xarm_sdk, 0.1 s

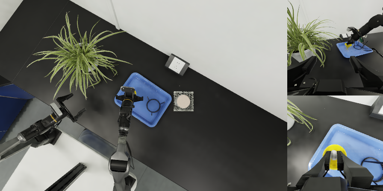R 511 -29 101, 51 27 -82, 46 -89 0, 8. L 300 188 196, 91 -32 -25, -33 -94 -1, 96. Camera 441 -170 1126, 10 6 -99, 52 -85 0
right.set_servo_cartesian([511.1, -29.1, 100.8, -180.0, -35.0, 27.7])
right.set_gripper_position(71)
left.set_servo_cartesian([300.0, 188.2, 196.3, -178.0, -75.3, -21.4])
left.set_gripper_position(842)

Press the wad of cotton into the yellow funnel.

right.set_gripper_position(230)
left.set_servo_cartesian([300.1, 188.3, 196.4, -178.3, -75.3, -21.1])
left.set_gripper_position(850)
